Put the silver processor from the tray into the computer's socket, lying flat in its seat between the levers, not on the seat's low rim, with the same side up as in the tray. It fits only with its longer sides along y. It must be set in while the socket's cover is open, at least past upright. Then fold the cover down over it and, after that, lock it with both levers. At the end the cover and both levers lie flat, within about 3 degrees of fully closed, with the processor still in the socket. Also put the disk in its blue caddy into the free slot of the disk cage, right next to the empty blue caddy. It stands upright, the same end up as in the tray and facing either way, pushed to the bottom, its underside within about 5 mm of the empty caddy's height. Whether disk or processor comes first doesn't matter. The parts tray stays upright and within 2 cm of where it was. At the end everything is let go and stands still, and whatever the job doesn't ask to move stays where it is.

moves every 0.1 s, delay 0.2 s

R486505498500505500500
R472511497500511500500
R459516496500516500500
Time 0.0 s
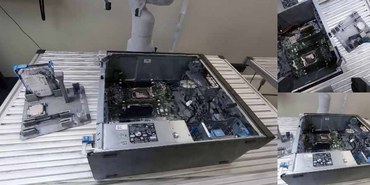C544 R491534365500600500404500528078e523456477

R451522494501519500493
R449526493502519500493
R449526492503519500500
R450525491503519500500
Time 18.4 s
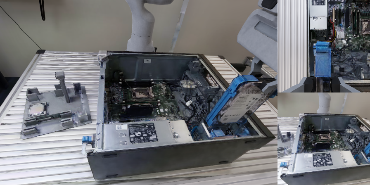C544 R566544308500600500487500599021e520455412

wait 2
R500501501
R500503501
R500505501
R500507500
R501508500
R501508499
R501509497
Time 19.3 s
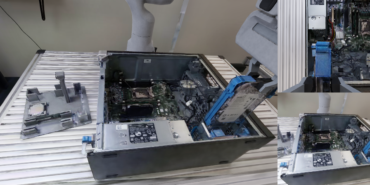C544 R566546309499600501486499599021e520455412

R502509496
R502508496
R502507495
R502507495
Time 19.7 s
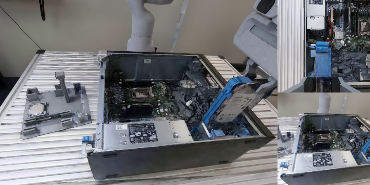C544 R565547309499600501486498599021e520455412

R502507495
R502507495
R502507495
R502507495
R502507495
R503500495
R503494495
R503487494
R502480495
R502474496
R501469496
R501473499
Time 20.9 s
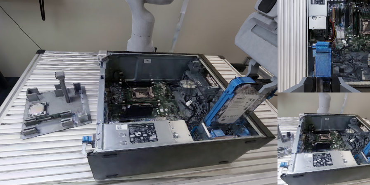C544 R566545308500600499487501599021e520455413

R500478501
R501485502
R501489502
R501490502
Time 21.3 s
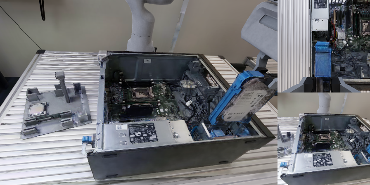C544 R566540307500600498487502599021e520455413

R501490502
R501491501
R502493501
R502496501
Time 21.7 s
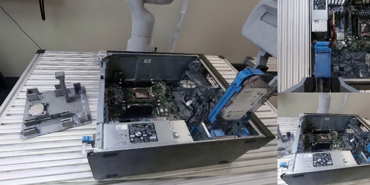C544 R566539307499600500487500599021e520455414

R502499502
R502500502
R502501502
R501501501
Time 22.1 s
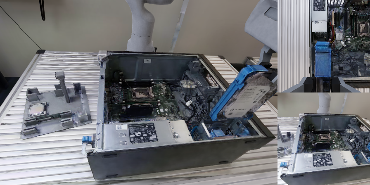C544 R566538307499600500487500599021e520455414

hold
hold
hold
hold
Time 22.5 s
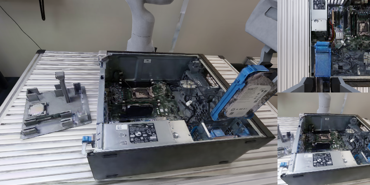C544 R566538308500600500487500599021e520455414

R499503500
R499505500
R499508500
R499510500
R499513501
R500514500
R500514499
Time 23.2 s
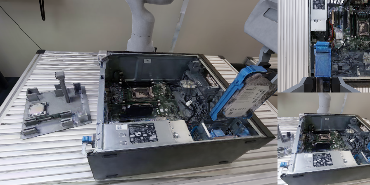C544 R566539308500600501487499599021e520455414

R501514498
R501515498
R501516498
R501514498
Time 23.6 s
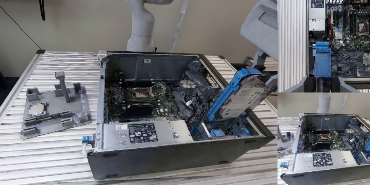C544 R566541309500600502486498599021e520455414

R501512497
R502509496
R502507495
R502507495
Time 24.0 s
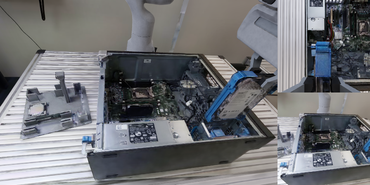C544 R565543310500600502486498599021e520455414

R502507495
R502507496
R501506497
R500503498
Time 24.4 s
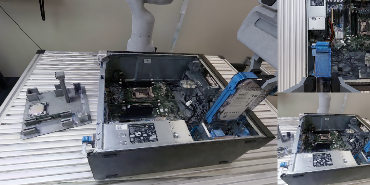C544 R566544309500600501486499599021e520455413

hold
hold
R499498499
R499498500
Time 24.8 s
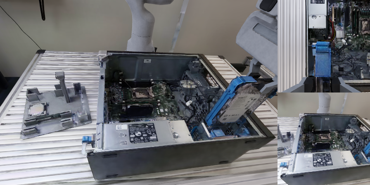C544 R566545308501600501486499599021e520455412

R499498500
R499498500
R499498500
R500498500
R500498500
R500498500
R500498500
R500498500
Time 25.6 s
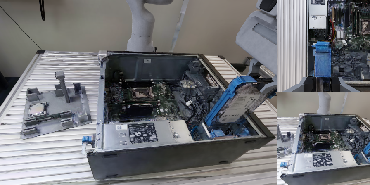C544 R566545308500600501486499599021e520455412

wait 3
R500501501
R501503500
R501505500
R501507500
R501509500
R501511500
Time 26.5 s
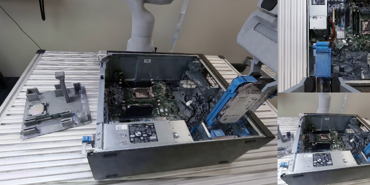C544 R566545308500600500487500599021e520455412

R501513500
R501514499
R501514499
R501512498
R501511498
R501510498
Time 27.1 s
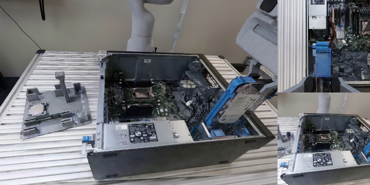C544 R566546308499600500487500599021e520455412

R501510498
R501509498
R500507499
R500503499
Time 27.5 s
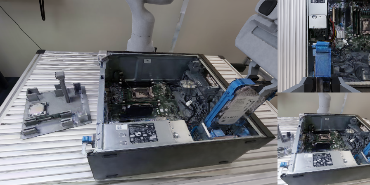C544 R566548308500600500487500599021e520456411

hold
R500498500
R500497500
R500497500
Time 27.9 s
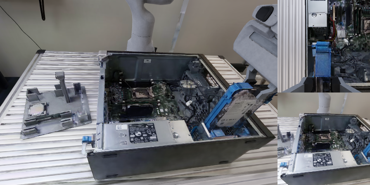C544 R566549308500600500487500599021e520456410

R500497500
R500497500
R499497500
R499497500
R499497500
R499497501
R500498501
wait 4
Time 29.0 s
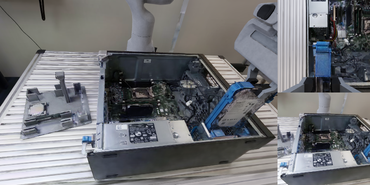C544 R566548308500600500487500599021e520456410

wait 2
R499506501
R499511501
R500520501
R500528501
R502536499
R502542498
R502545497
R502547497
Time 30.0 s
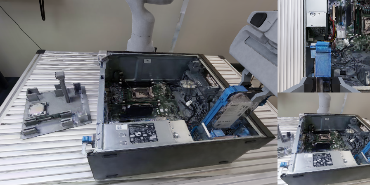C544 R566554309499600500486500599021e520457409

R503546497
R502544497e509512480
R502534497e509510486
R503529498
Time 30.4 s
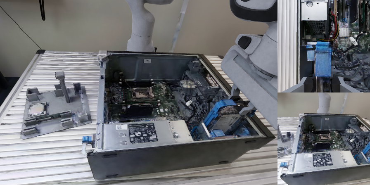C544 R566566309499600501487499599021e521459404

R503525499
R502524499
R502520499
R502520499
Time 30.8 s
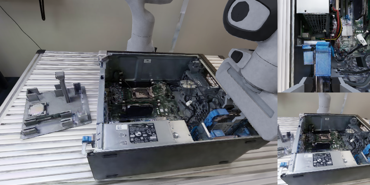C544 R566572308498600500486499599021e523461401

R503519499e508506493
R503518500e510505494
R503518500
R503519500
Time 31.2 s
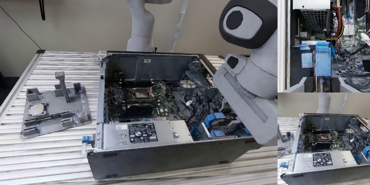C544 R566575308497600500486500599021e524462400

R502520500500501497490
R502517500500501497490
R502514500501501497490
R502512500501501497490
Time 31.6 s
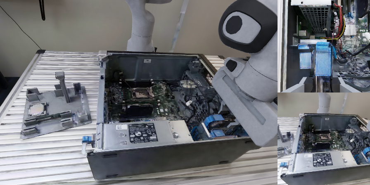C544 R566578308497600500486500599021e526463399

R502510500501501497490
R502510500501501497490
R502510500501501497490
R502509500501500497490
R502507500
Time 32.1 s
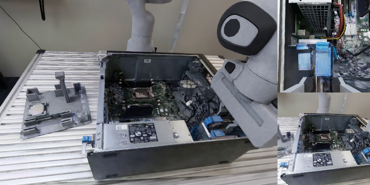C544 R566579308497600500487500599021e526464399

R502504500
hold
R502498500
R502497500
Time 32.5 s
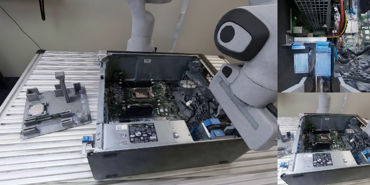C544 R566581308499600501487499599021e526464398

R502497500
R502497500499500500514
R502497500499500500510
R502498500499500500510
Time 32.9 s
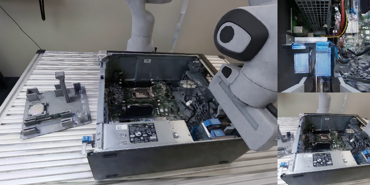C544 R566581308499600501486499599021e526464398

R500499502
R498501504
R497503504
R497504504
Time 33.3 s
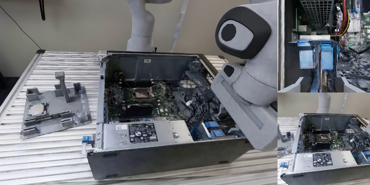C544 R567580307500600498486502599030e526464398

R497504504
R498502503
R498501502
R498500501501501500470
R499500501501501500470
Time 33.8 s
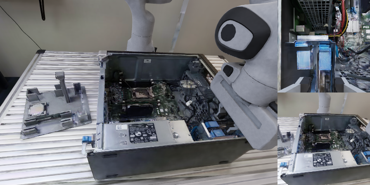C544 R567580308499600500486500599030e526464398

R499499500500501500484
hold
hold
hold
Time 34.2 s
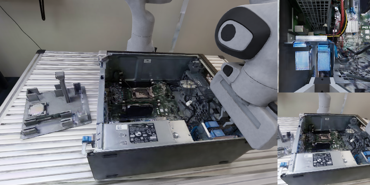C544 R567580308499600500486500599000e526464398

R499501499
R499503499
R499505499
R499506499e508502500
R499508499e509503499
R500509499
R502508499
R502507498
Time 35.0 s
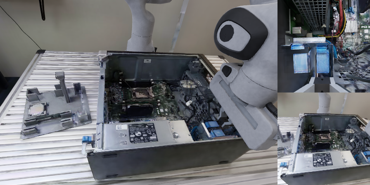C544 R566581308499600501489499599000e527464398

R501506497
R501506497
R501506497
R502505498
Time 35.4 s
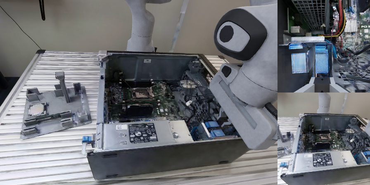C544 R566581308499600500488500599000e528464398

R502505498
R502505499
R502505499
R502482499500499500514
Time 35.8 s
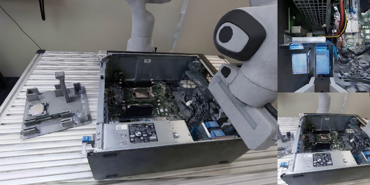C544 R566582308499600500487500599000e528464399

R502459499500499500511
R490441501500499500520
R477429504501498500507
R462442509501498500508
R451462512501498500500
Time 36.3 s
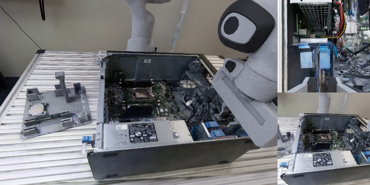C544 R565572307500600500486500599020e526461403

R446482515501498501500
R459495515
R461499515501498501500
R462498514
